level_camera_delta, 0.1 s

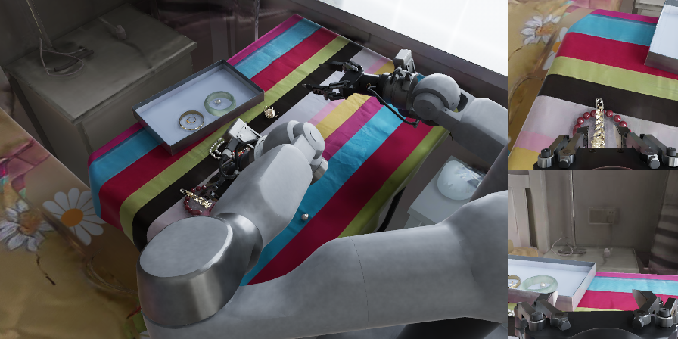R 147 728 869, -82 24 52, 53 0 85, 88. L -104 784 562, -57 77 29, 45 -1 89, 28. Camera 841, 0 79 62, 100 0 0

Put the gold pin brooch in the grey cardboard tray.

L486526505500497500499
